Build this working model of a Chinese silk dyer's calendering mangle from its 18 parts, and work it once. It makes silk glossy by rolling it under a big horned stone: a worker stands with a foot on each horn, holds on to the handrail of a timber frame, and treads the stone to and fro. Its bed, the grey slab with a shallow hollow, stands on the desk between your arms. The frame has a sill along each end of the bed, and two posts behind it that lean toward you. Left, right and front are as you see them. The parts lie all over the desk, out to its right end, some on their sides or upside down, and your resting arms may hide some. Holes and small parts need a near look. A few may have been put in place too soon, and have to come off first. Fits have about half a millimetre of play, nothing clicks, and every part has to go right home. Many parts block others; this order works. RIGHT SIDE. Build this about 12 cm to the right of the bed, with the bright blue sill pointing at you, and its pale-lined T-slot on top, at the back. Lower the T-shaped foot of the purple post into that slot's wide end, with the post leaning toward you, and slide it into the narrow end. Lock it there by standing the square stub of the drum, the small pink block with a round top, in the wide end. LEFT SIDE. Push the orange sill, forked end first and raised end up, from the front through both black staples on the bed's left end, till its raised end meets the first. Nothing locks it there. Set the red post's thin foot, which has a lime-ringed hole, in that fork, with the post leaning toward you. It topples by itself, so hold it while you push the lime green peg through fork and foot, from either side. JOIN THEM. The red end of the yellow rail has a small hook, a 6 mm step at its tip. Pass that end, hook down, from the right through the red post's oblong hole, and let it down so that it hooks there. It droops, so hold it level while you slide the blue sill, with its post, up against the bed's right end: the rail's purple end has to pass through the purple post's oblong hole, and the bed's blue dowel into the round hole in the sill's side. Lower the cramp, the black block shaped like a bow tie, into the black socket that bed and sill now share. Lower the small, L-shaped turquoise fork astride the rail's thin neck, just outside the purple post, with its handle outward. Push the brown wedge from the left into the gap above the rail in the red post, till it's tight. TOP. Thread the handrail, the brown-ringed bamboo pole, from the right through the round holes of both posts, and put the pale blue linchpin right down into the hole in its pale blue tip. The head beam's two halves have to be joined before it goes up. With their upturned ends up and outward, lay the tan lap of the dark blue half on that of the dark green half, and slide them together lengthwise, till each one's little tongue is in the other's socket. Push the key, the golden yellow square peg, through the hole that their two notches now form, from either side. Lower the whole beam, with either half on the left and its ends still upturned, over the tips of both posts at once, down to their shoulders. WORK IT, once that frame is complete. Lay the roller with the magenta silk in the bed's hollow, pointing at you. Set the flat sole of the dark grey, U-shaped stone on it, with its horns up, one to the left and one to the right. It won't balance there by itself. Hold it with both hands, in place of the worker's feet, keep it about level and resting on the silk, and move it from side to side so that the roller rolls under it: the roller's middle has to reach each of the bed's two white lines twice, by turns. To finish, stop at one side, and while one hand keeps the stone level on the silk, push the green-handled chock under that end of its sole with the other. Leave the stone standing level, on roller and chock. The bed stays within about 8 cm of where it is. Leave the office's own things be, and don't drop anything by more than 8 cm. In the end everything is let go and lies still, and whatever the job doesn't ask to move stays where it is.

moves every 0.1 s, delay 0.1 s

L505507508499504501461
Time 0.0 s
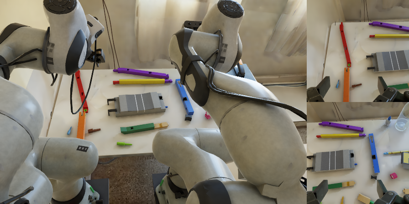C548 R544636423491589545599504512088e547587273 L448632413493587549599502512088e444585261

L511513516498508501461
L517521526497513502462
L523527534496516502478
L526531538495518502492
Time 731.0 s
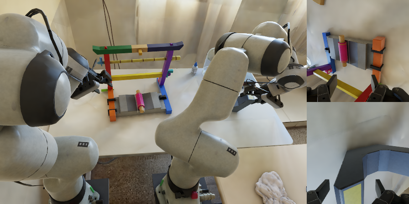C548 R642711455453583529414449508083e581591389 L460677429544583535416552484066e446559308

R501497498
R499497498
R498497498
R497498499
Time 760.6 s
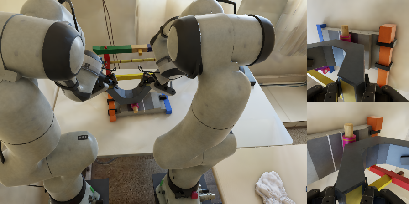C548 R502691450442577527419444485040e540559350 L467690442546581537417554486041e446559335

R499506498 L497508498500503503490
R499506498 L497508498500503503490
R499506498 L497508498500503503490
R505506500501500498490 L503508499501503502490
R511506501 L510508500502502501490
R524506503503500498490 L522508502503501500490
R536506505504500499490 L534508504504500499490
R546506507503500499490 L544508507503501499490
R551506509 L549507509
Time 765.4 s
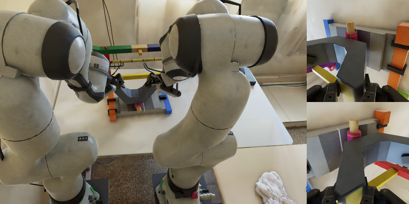C548 R509692453442575533419444485040e541559350 L474690444548576543420559485043e447559337

R480505491499497499490 L479506491499503503490
R483505492 L482506492499502503490
R486505492 L484506492500502503490
R489505493 L487506492500502503490
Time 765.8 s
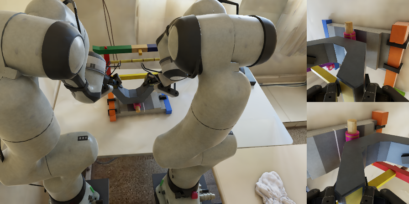C548 R506691452442575533419444485040e541559349 L471690444548576543420559486043e446559336

R489505493 L488506493500502503490
R490505493 L488506493499502503490
R490505493 L488506493499502503490
R490505493 L488506493499502503490
R490505493 L488506493499502503490
R487505493501499499490 L485506492501502502490
R484505492503500499490 L483506492503501500490
R482504492504500499490 L481506492504501499490
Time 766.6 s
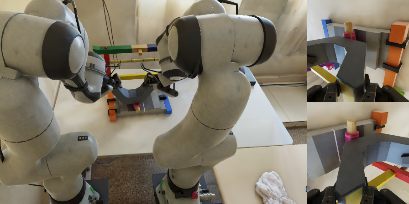C548 R506691452443574534419444485040e541559349 L471690444549576543420559486043e446559336

R484504493503499499490 L484506492503500499490
R487504495 L487505493
R490505497 L490504494
R492505497 L492504494
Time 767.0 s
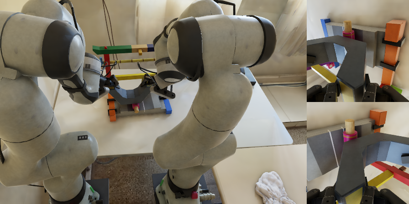C548 R503691451444574537418445485040e540559348 L468691443550574545421560488043e446559336

R492505497 L492504494
R492505497 L492504494
R493505497 L492504494
R493505497 L493504494
R499505499 L499504496
R505505500501498500490 L505505497501500500490
R517506503 L517505500502499500490
R529506506502498500490 L529506503
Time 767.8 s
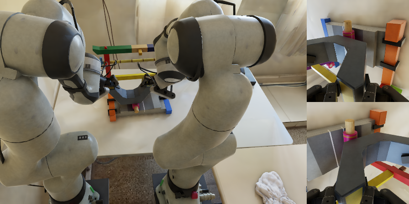C548 R504691451444574537418445485040e540559348 L469691443550574546421560488043e446559336

R539506508 L539506505
R544506509 L544506508
R543505509 L543505508
R537505509 L537505508
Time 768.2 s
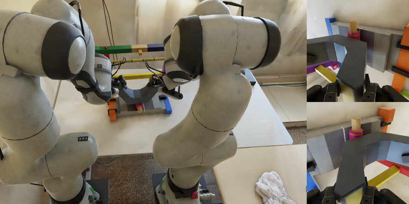C548 R514692452444573539418445485040e542559348 L479691445549573548421561488043e447560338

R529505508500497499490 L529505506
R518505507500496499490 L518505504
R514504506499496499490 L514505504
R512504506499496499490 L512505504
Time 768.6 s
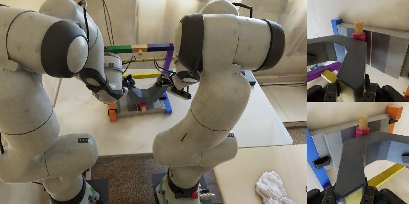C548 R523692454444573540418445485040e544559349 L488691446549573547421560488043e448560341

R513504506499496499490 L513505504
R513504506499496499490 L513505504
R512504506499497499490 L512505504
R512504506499497499490 L512505504
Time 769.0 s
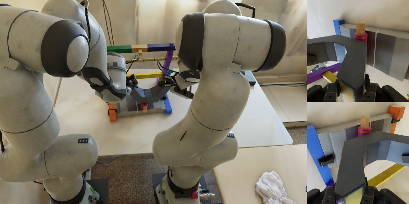C548 R526692454444573540418445485040e545559349 L491691447549573547421560488043e448561342

R512504506499497499490 L511505504
R510504505499497499490 L510505504
R507505505499497499490 L507505504
R504505505499497499490 L504505503
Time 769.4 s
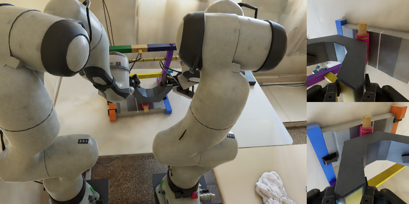C548 R529691455444573540418445485040e545559349 L494691447549573547421560488043e448561343

R503505504499497499490 L503505503
R502505504499496499490 L502505503
R502505504499496499490 L502505503
R502505504499496499490 L502505503
R502505504499496499490 L502505503
R502505504499497499490 L502505503
R501503502499497499490 L501504501500500499490
R500501501499497499490 L500504499501499498490
R500501501499497499521 L500504499
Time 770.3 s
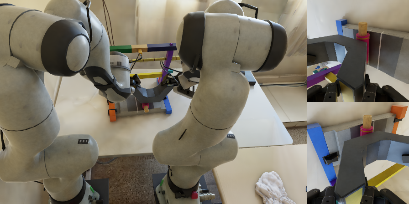C548 R529691455444572540418445485040e545559350 L494691447549573548421561488043e448561344

R500501501499497499521 L500504499
R500502501499497499521 L500504499
R500501501499497499514 L499504499
R500498501499497500500 L498503499
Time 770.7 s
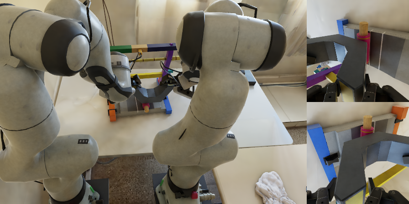C548 R529693455444573539418445485060e545559351 L495691447550572548422562488043e448561344

R500496500 L497503499
R499494499 L496503499
R500495498 L497503499
R500496498 L497503499
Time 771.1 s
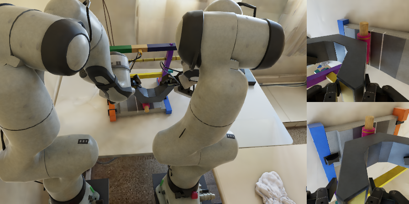C548 R529693456443573537418446482061e545559352 L495691447550572548423562488043e448561344

R499496498 L497503499
R499496498 L498503499
R499496499 L499502499
R499496499 L499501498
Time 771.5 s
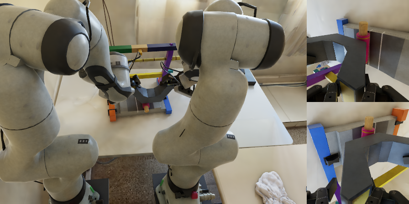C548 R529693455443573537418445483061e545559352 L494692447550572548423562488042e448561345

R500496499 L500501499
R500497499
R500497499
R500497498
R500498498
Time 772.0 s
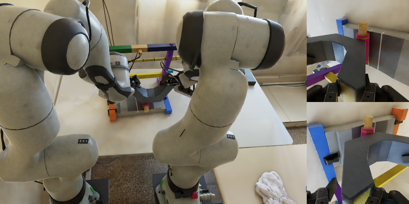C548 R529692456443573537418445483061e545559352 L494692447550572548423562488041e448561345

R500499498
R500500497
R500501497
R500501497
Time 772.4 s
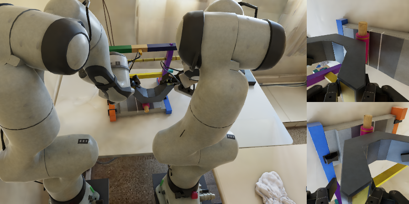C548 R529692456443573537418445483061e545559351 L494692447550572548423562488041e448561345

R500501498
hold
hold
hold
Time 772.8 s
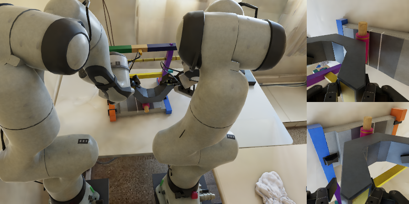C548 R529692455443573537418445483061e545559350 L494692447550572548423562488041e448561345

hold
R502498499
R504495498501501500500
R507491495
R509487493501503500500
R511484491
R512482490
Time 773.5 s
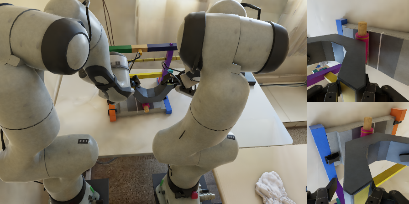C548 R531690454443573538418445483061e546559348 L494692447550572548422562488041e448561345

R512482490
R512482490
R512483490 L501499499499500501490
R512483490
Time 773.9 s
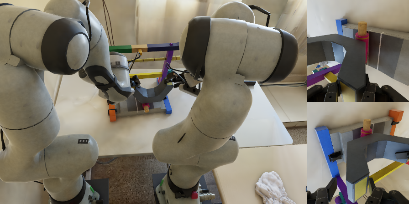C548 R535685451444573539417446484061e546558341 L494692447550572548422562488041e448561345

R514484488501499500500 L501499499499500502490
R515485486501497499500 L502498499
R518491481501494496500 L501498499499500502490
R519497477500491494500 L501498499
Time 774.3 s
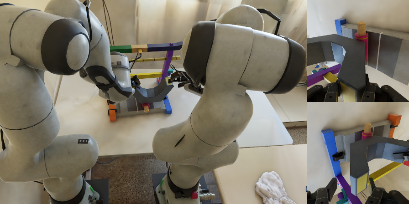C548 R539681447445574538417447482061e547558334 L494692447548573548421560487040e448561345

R519507473500486492467 L501498499499500502490
R519514471500483490467 L501498499
R520521470500479490468 L501498499
R521524469501476489484 L501498499
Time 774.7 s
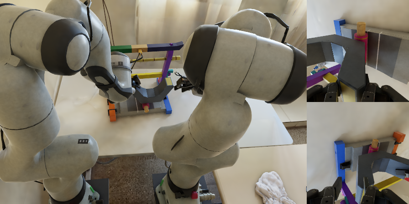C548 R545683438447580529416455472036e547558330 L494692447547574547420559487040e448561345

R522526469501474490500 L501498499
R524527469501473490500
R524529470500472491500
R525531470499472492500
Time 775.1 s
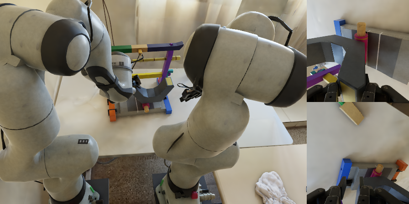C548 R551690427452586515420464451028e547558330 L494692447547575547420559487040e449561345

R525533471498471494500
R526535471497471495500 L499498500
R526536471496471496500 L498498501
R527536471495471497500 L498498501
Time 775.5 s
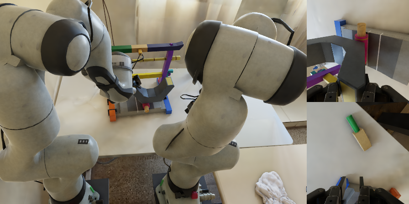C548 R558697416456590501434469432028e548558333 L494692447547575547420559486040e449561344

R520527483496479498500 L498498501
R520525485496480499500 L498498501
R519523488497480500500 L498498501
R520522488497480501500 L498498501
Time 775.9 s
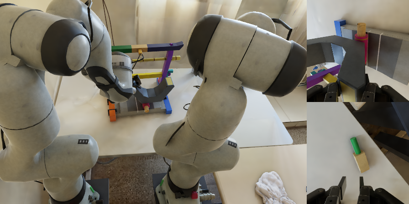C548 R562704407461591489449468420028e549558338 L494692447547575547420559486040e449561344

R517518493497486501500 L498498500
R516517495497488501500 L499498500
R515515496497488502500 L499498500
R514514496498488502500
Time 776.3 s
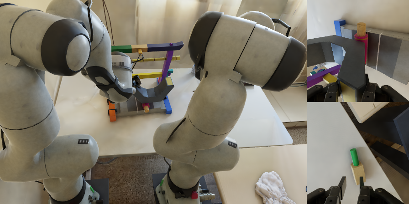C548 R565708403463591482459467415028e550558342 L494692447547575547420559486040e449561344

R513514497498489502500
R513514498498490502500
R512513498498491502500
R513513499498491502500 L501498501
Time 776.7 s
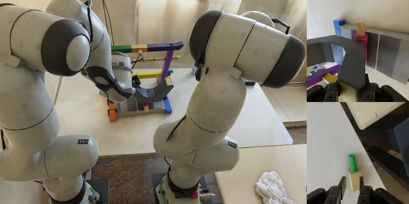C548 R567710400465591478467465412028e551559345 L494692447547575547420558486040e449561344

R513513499498492502500 L502498501
R512511501498493501500 L502498501
R510510502498495501500 L502498501
R508508504498496501500 L502498501
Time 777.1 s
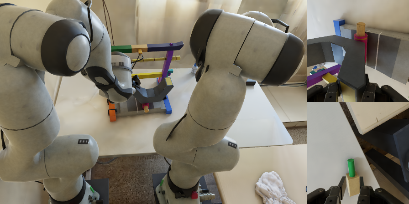C548 R568711398466591475471464411028e552559346 L494692447546575547420558486040e449561344

R508507505499496502500 L501498501
R508507505499496502500 L501498501
R508507505499496502500 L501498501
R506508504499497501500 L501498501
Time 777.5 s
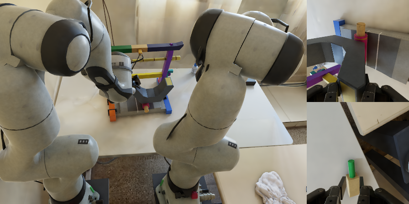C548 R569711399466590474472464411028e552559348 L494692447547575547420558487040e449561344

R504507502 L501498501
R501506501
R499503500
R497500501
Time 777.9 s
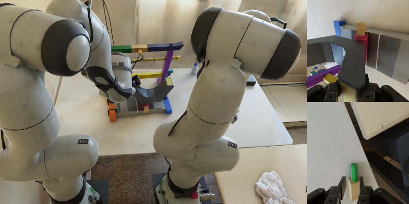C548 R571713399466590472475463411028e553560352 L494692447547575547420558487040e449561344

R497498501
R496497501
R496497501
R496497501
R496497501
R497497501
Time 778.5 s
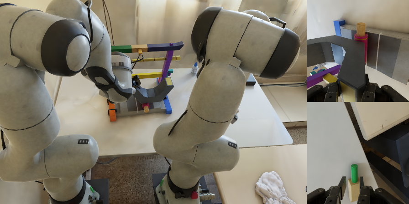C548 R571714399466590471475462411028e553560353 L494692447547575547420558487040e449561344

R497497501
R498497501
R498498501
R497498500
R497499499
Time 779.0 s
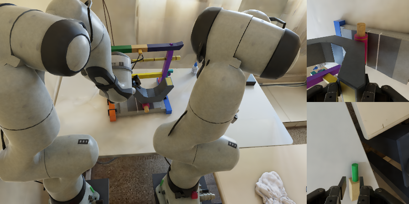C548 R571713400466590472475463411028e553560352 L494692447547575547420559487040e449561344

R498500498
hold
hold
hold
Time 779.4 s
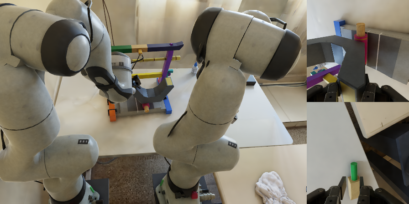C548 R570713399466590473475463411028e553560351 L494692447547575547420559487040e449561344

hold
hold
hold
hold
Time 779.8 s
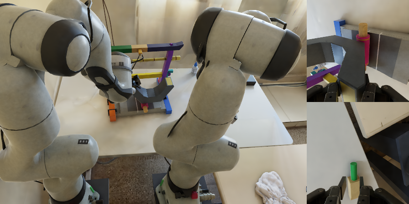C548 R570713399466590473475463411028e553560351 L494692447547575547420559487040e449561344

hold
hold
hold
hold
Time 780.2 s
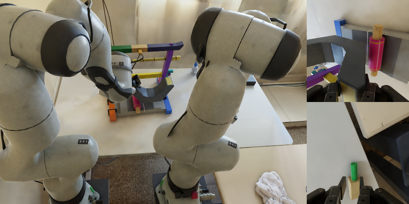C548 R570713399466590473475463410028e553560351 L494691447547575547420559487040e449561344

hold
hold
hold
hold
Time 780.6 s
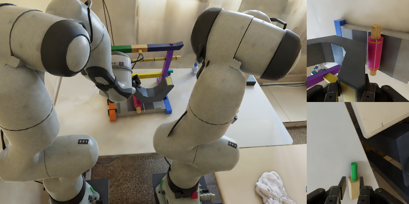C548 R570713399466590473475463410028e553560351 L494691447547575547420559487040e449561344

hold
hold
hold
hold
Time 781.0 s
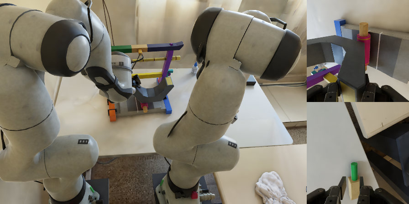C548 R570713399466590473475463410028e553560351 L494691447547575547420559487040e449561344

hold
hold
hold
hold
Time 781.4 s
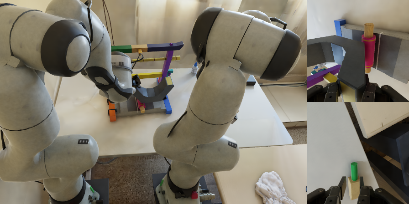C548 R570713399466590473475463410028e553560351 L494691447547574547420559487040e449561344

hold
hold
hold
hold
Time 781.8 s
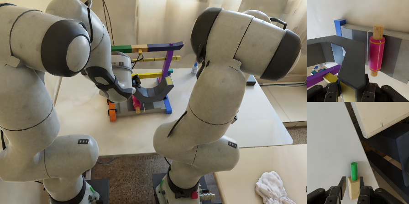C548 R570713399466590473475463410028e553560351 L494691447547574547420559487040e449561344

hold
hold
hold
hold
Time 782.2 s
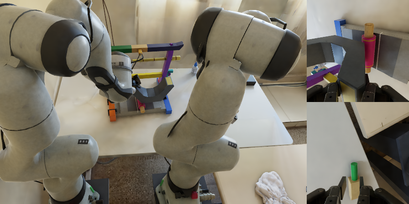C548 R570713399466590473475463411028e553560351 L494691447547574547420559487040e449561344

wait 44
L500498501500500502490
L499495502499500502490
L495491502498499504490
L491488502497499505490
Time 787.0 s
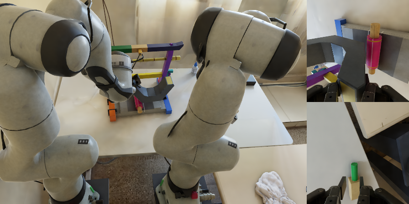C548 R570713399466590473475463411028e553560351 L494691447547575547420559486040e449561344

R493495507499504500539 L485489499498499504490
R486490514499508500539 L481491496499499503490
R477483523499514500538 L478494493
R470477528498517500525 L478497490
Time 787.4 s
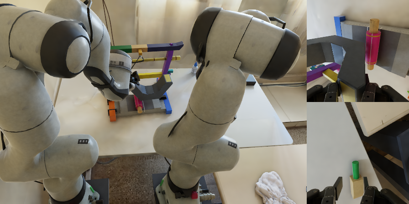C548 R569713401466590474470463412048e552560351 L491689449544576547419557484040e449561342

R467473529499518500513 L480498488
R464470530499518500500 L481498488
R463467529500519500500 L481497489
R464466527500518501500 L482497489
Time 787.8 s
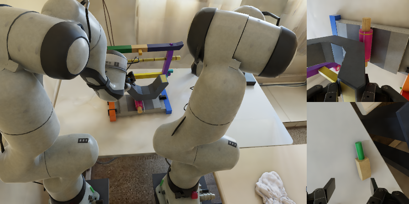C548 R562708411463590477455461420067e551560351 L486689448544577547419556484040e449560341

R464465527500519501500 L482496490
R464464527499519501500 L482496489
R465465526499519502500 L482496489
R465465527499519502500 L482497489
